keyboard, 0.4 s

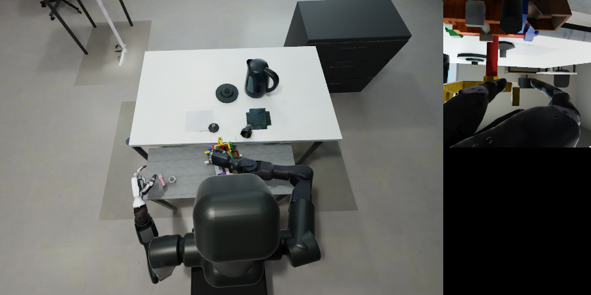R -49 993 415, -27 40 88, -95 3 -30, 30, tips -1 99 167, -3 151 182, -10 98 117, -31 99 119, -48 100 120. L -359 932 282, 69 -2 73, -67 -42 62, 52, tips -7 103 160, -6 177 167, 8 110 110, 33 113 109, 41 114 111. Camera 1092, -1 92 40, 100 2 0

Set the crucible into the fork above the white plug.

R> d1 r6 s14 z7 L> x2
